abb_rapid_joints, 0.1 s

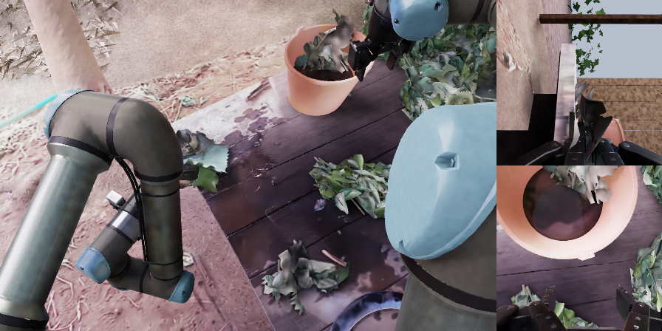R joints 92 -65 79 -110 -88 154, 679 -134 215, 10 3 -99, 48 -88 2, 69. L joints 84 -13 128 -295 -104 91, 510 321 15, 94 -34 0, 0 0 100, 7. Camera -11 -23 833, 55 16 -82, 17 -98 -8
T_ROB_R: MoveAbsJ [92.1,-65.1,78.5,-109.6,-88.2,154.2], vmax, fine, tool0;
T_ROB_R: g_MoveTo 69.0;
T_ROB_L: MoveAbsJ [84.1,-12.6,127.6,-295.0,-104.0,90.8], vmax, fine, tool0;
T_ROB_L: g_MoveTo 6.9;

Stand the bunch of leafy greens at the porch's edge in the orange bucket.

T_ROB_R: MoveAbsJ [87.5,-70.8,89.0,-112.1,-87.8,127.3], vmax, fine, tool0;
T_ROB_R: g_MoveTo 69.6;
T_ROB_L: MoveAbsJ [83.6,-19.6,131.9,-292.4,-103.5,90.8], vmax, fine, tool0;
T_ROB_L: g_MoveTo 0.0;
